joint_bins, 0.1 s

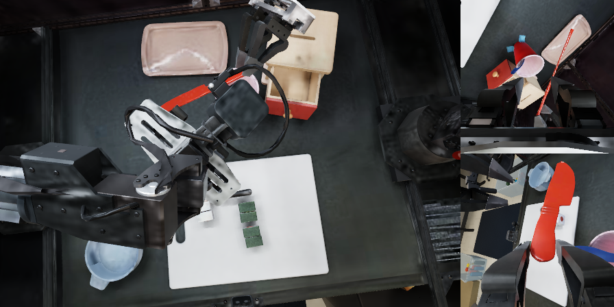R joints -42 5 8 63 81 -50, 112 -50 280, -62 62 -48, 71 20 -67, 30. L joints -14 13 -19 32 97 -48, 13 38 287, 53 -9 -84, 69 62 37, 38. Camera -111 -7 714, 19 -1 -98, -12 -99 -1

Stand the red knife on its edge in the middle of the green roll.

130 133 124 130 133 134 0 128 128 128 128 128 128 157
